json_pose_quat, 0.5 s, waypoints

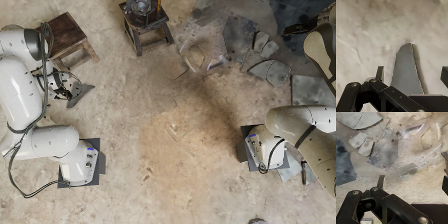R 348 -524 649, 48 1 -88, 0 100 1, 88. L 393 658 123, -18 11 -98, 50 87 0, 89. Camera -174 28 1324, 32 -2 -95, -8 -100 -1
{"right": {"position": [0.348, -0.524, 0.649], "rotation": [0.247, 0.001, 0.969, 0.007], "gripper": 0.088}, "left": {"position": [0.393, 0.658, 0.123], "rotation": [0.103, -0.257, -0.960, -0.029], "gripper": 0.089}}

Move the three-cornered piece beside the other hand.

{"right": {"gripper": 0.089}, "left": {"position": [0.401, 0.661, 0.090], "rotation": [0.101, -0.262, -0.959, -0.028]}}
